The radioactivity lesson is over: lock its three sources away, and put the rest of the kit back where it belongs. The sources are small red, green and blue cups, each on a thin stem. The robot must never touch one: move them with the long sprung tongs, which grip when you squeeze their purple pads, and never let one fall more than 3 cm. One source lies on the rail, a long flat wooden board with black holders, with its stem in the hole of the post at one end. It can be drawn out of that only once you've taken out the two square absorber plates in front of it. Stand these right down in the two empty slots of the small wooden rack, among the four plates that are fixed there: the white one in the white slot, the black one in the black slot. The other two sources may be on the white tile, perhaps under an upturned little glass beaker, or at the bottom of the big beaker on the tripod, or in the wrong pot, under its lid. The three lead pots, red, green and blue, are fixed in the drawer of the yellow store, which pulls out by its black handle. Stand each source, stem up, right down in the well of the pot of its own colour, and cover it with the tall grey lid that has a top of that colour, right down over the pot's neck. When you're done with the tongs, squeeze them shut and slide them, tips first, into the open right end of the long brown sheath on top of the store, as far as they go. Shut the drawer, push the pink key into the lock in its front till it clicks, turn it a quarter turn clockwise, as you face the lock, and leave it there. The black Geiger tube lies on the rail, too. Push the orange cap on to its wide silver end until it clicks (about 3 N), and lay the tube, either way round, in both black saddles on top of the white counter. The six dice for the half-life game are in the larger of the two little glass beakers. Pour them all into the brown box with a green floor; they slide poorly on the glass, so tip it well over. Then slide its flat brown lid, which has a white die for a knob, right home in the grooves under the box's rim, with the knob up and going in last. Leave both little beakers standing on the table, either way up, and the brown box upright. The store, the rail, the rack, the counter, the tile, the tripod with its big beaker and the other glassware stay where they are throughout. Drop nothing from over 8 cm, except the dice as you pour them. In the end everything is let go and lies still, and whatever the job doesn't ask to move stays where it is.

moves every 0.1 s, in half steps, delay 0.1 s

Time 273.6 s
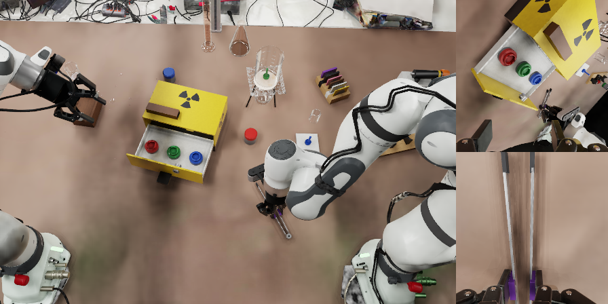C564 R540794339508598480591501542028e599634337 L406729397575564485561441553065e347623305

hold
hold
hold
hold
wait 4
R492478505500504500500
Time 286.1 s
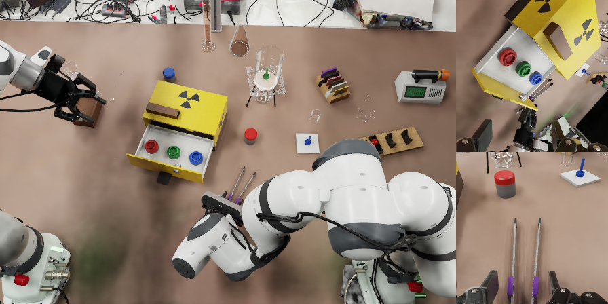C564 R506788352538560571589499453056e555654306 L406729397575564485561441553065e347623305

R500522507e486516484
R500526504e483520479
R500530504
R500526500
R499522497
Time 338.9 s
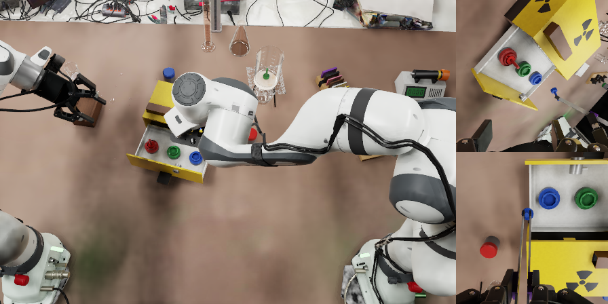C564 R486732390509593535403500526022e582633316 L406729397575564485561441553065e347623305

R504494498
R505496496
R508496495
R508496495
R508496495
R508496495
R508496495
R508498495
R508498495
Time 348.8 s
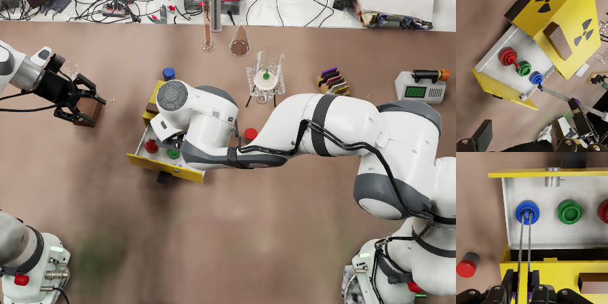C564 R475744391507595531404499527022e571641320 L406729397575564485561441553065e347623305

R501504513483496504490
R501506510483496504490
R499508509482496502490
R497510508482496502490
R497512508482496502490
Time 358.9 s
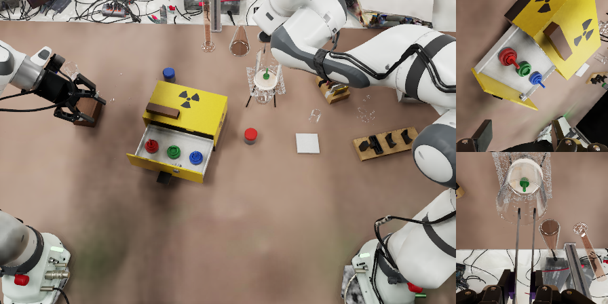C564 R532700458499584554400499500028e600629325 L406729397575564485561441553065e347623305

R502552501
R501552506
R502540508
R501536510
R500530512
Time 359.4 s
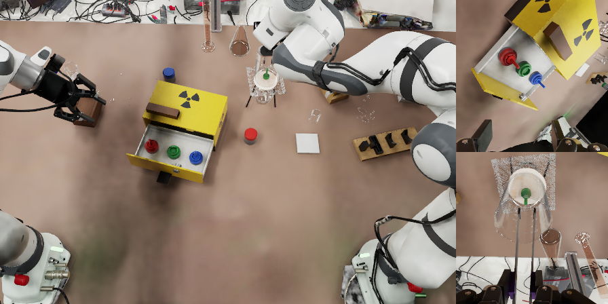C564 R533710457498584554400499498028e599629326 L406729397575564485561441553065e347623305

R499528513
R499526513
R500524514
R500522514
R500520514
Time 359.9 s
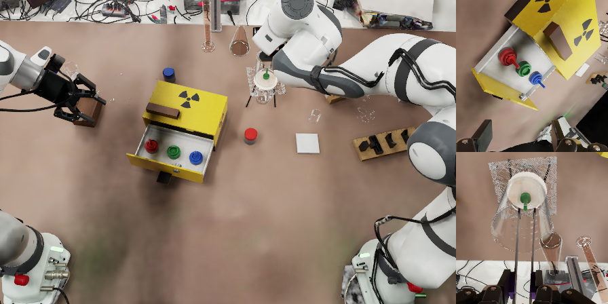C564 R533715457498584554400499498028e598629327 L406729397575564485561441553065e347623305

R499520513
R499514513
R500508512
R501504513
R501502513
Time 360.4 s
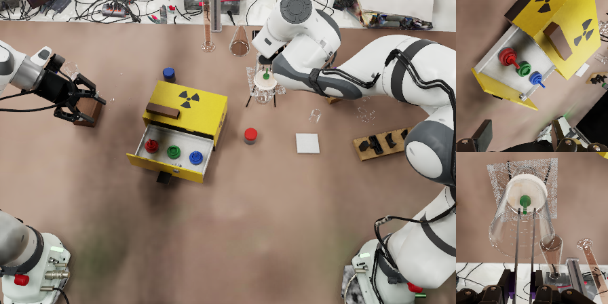C564 R533717457498584554400499498028e598630328 L406729397575564485561441553065e347623305

R501500513
R500500512
R498502511
R496502509
R496500507
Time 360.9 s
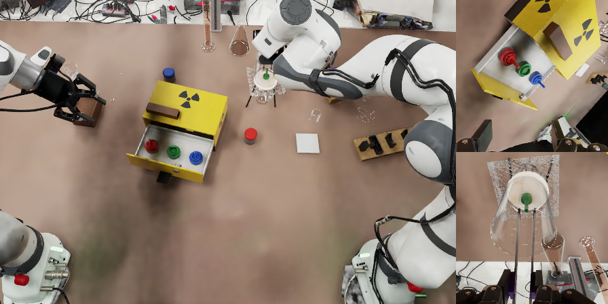C564 R533718458499584555400499499028e598630328 L406729397575564485561441553065e347623305

R494498506
R495496504
R496496502
hold
hold
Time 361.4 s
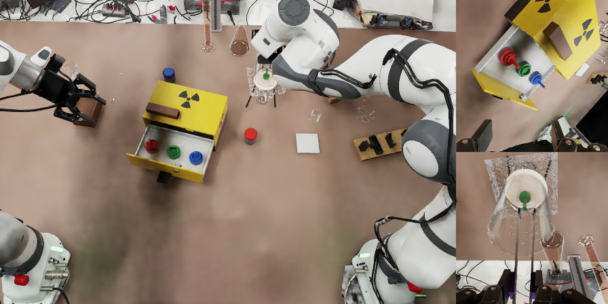C564 R533718458499583555400499499028e597630328 L406729397575564485561441553065e347623305

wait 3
R507504500
R510508499
R512510500497500501500
R508508498
R506506499
R502504497
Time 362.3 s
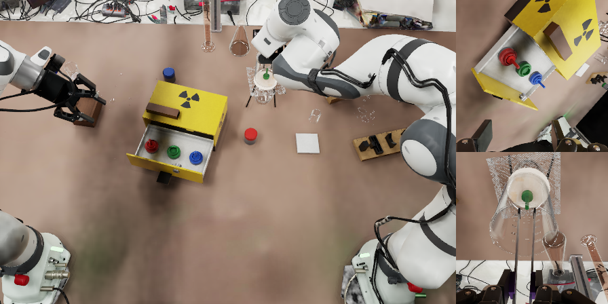C564 R534718459500583555400500500028e597631329 L406729397575564485561441553065e347623305

R502504497
R502504497
R502504497
R502504497
R502502497
R500502496
R499502494
R497502493
R496502495
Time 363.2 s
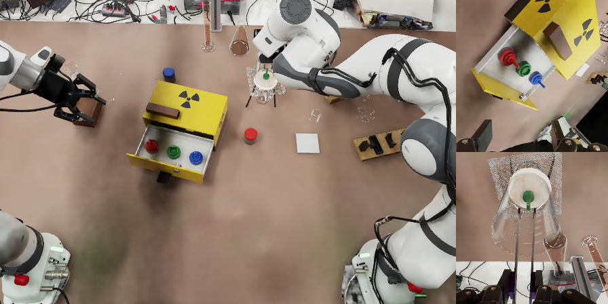C564 R534719459500584555400500500028e597631329 L406729397575564485561441553065e347623305

R498500496
hold
hold
hold
hold
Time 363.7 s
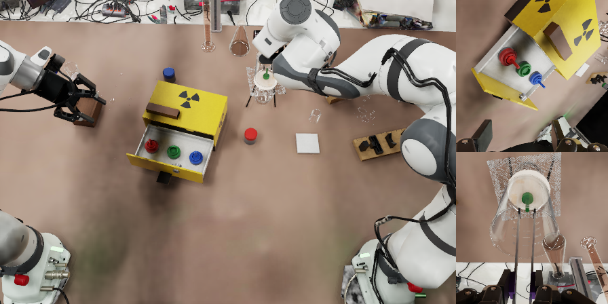C564 R534719459499584554400499499028e597631329 L406729397575564485561441553065e347623305

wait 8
R501506498
R501514498
R500520500
R500522500
R501520503
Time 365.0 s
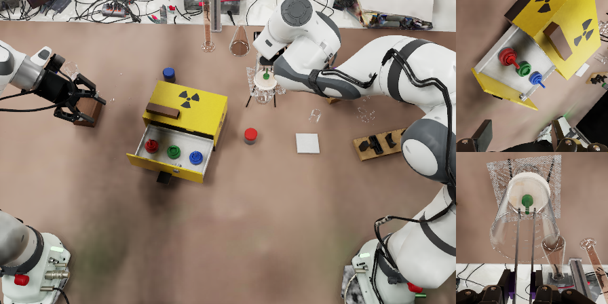C564 R534720458499584554400499499028e597631329 L406729397575564485561441553065e347623305

R498520506
R499520509
R499520509
R498516511
R499514513
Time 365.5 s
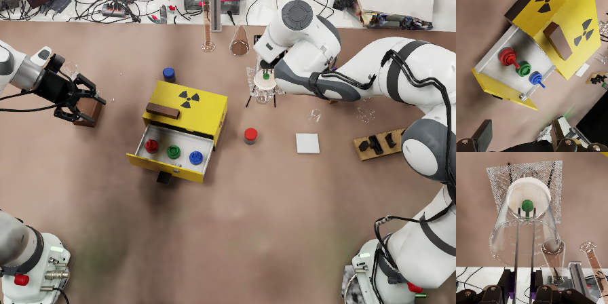C564 R534723457498584554400499498028e597631329 L406729397575564485561441553065e347623305

R499510513
R497508515
R497508515
R497508515
R497508515
R499506513
R497502512
R498498511
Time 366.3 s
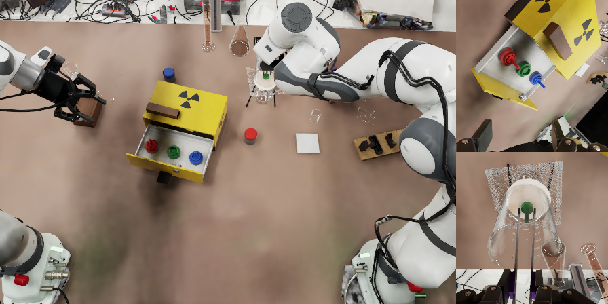C564 R534725457498584554400498499028e596631329 L406729397575564485561441553065e347623305

R499496509
R501496506
hold
hold
hold
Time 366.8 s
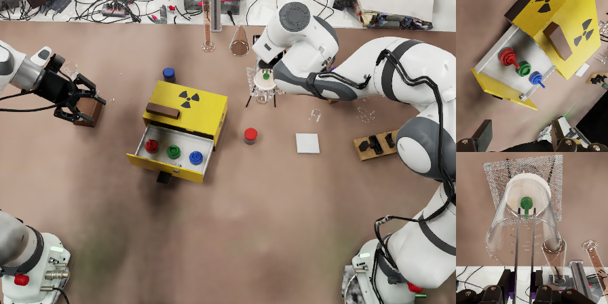C564 R534724459499584555400499499028e596632330 L406729397575564485561441553065e347623305

R500500496
R500500496
R500500496
R500500496
R500500496
R500500496
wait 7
R501500498500500500471
R501498498500500500471
R501500498500500500473
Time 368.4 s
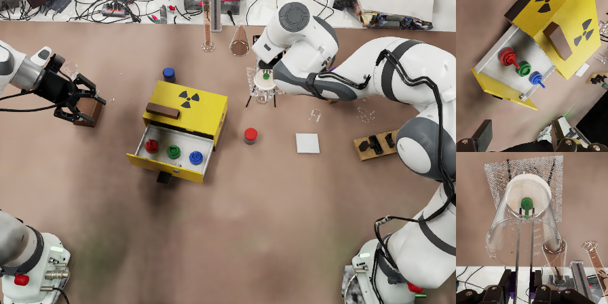C564 R534724459499584555400499499024e595632330 L406729397575564485561441553065e347623305

R501498498500500500478
R501498498500500500478
R501498498500500500478
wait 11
R501480498
R501458498
R500420500
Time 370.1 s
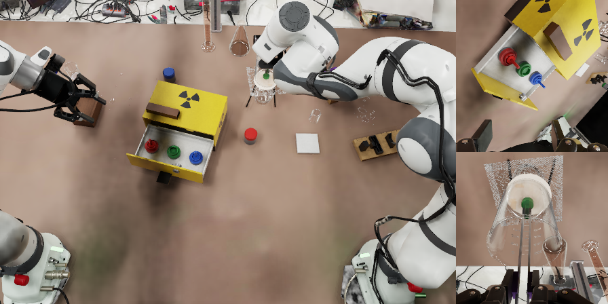C564 R534723459499584555400499500022e596631329 L406729397575564485561441553065e347623305

R497388501
R493368503
R492362502
R487366501
R483370501496496502490
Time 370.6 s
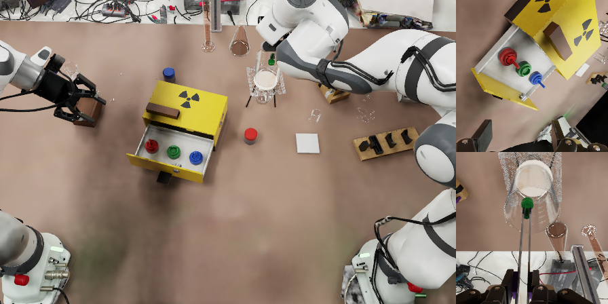C564 R536702458501583556400500502022e601628325 L406729397575564485561441553065e347623305

R457406486494490501490
R429440470492486502490
R414472463490484501490
R404492457487482501490
R402500456487480501490
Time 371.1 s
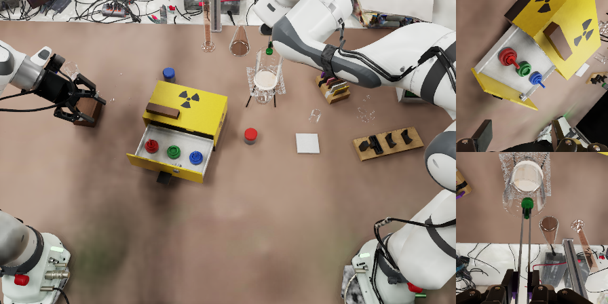C564 R530686453499584554400500498022e602627321 L406729397575564485561441553065e347623305

R403504459487480501490
R400506459487480501490
R396508461488480500490
R395508463488480500490
R392508464488480500490
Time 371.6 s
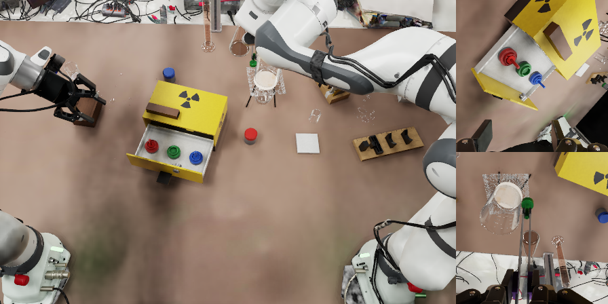C564 R516686442495587549401500489022e600627320 L406729397575564485561441553065e347623305

R391508463486480500490
R392508464486480500490
R391508463487480499490
R391508463488480500490
R392510461488480500490
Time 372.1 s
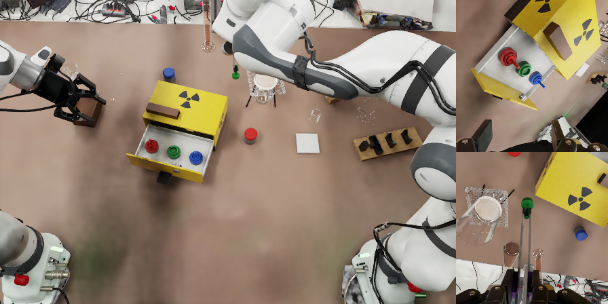C564 R502685432492590543402501480022e595629321 L406729397575564485561441553065e347623305

R390516460487480501490
R390520460486480500490
R390524460486480500490
R392536461486478500490
R392548464486478500490
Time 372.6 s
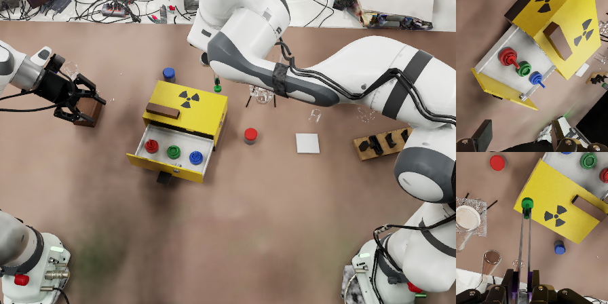C564 R487687421491592537404502472022e588632323 L406729397575564485561441553065e347623305

R397556464486478500490
R419546478488484500490e453540539
R427556481488484500490e459538538
R432564484489484502490
R434576488490484501490
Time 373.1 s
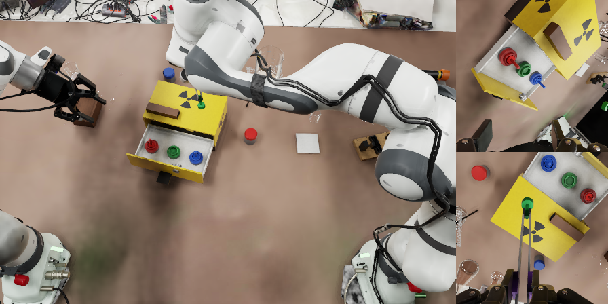C564 R474694413489594531407501463022e581636325 L406729397575564485561441553065e347623305

R444564497492486502490
R443572499493486503490
R442578501493486503490
R438590496492484502490
R446576498493486503490
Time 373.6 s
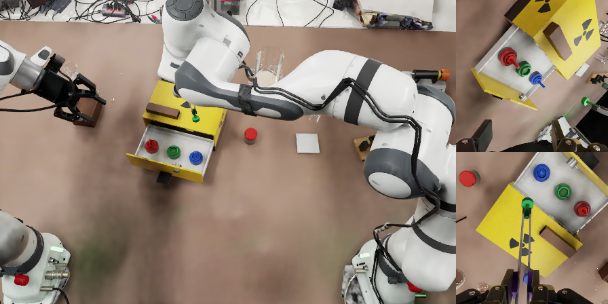C564 R468706409490596527409502458022e577640328 L406729397575564485561441553065e347623305

R447582497492486505490
R449580498492486505490
R451578495492488505490
R454574494492488505490
R461566498494490506490e482530531
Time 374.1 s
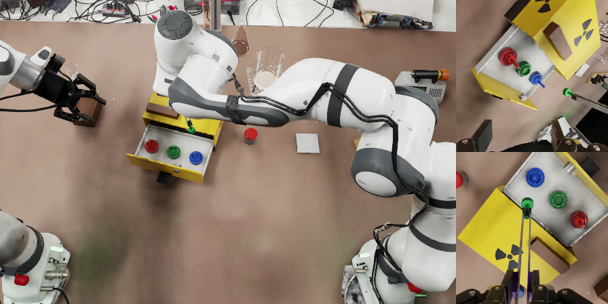C564 R463718406491597524411503454022e573644330 L406729397575564485561441553065e347623305

R466558502494492506490e488526530
R472550506496492507490
R479544510496496507490
R482540512497496505490
R483538511497496505490
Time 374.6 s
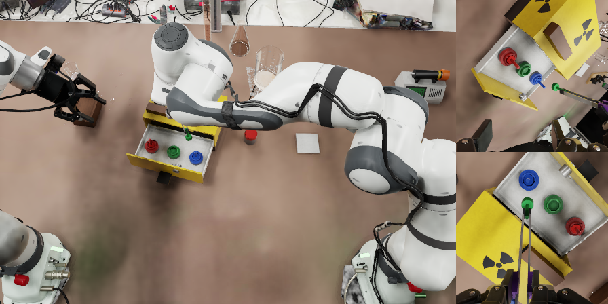C564 R460726405490597522413502451022e571646332 L406729397575564485561441553065e347623305

R482536510497496505490
R482538510498496506490
R482534510498496506490
R483528511498498506490
R485524509496498507490
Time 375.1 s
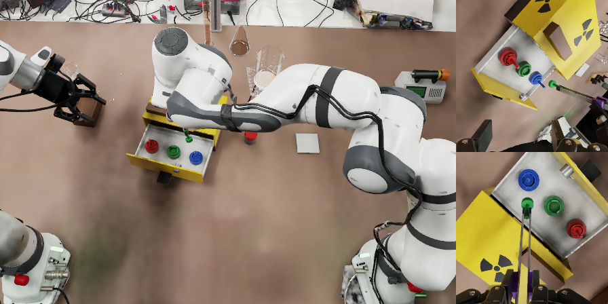C564 R460729405490597523413503451022e571647332 L406729397575564485561441553065e347623305

R483520511496498507490
R483518511496498507490
R483518511496498507490
R485518509497498505490
R488514507
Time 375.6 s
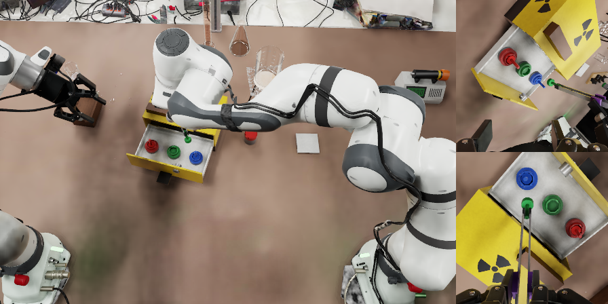C564 R459731405489597522413501451022e571647333 L406729397575564485561441553065e347623305

R491506503
R493498500
R494492498
R497494498
hold
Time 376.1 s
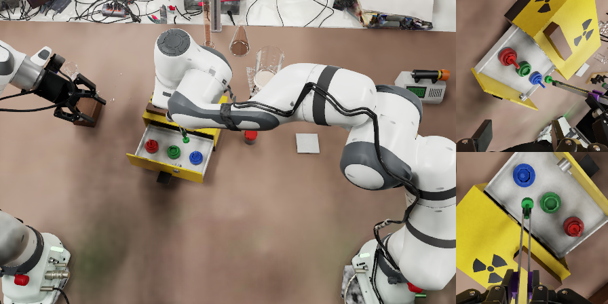C564 R458732406487597521413499450022e570648334 L406729397575564485561441553065e347623305

hold
R502502497
R502502497
hold
hold
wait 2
